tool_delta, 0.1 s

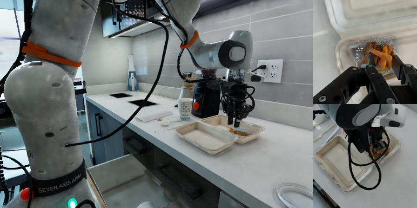R 307 245 659, 0 100 0, -33 0 94, 32. Camera 314, -1 23 97, 100 3 0

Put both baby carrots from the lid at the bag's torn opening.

R502500489500500501507
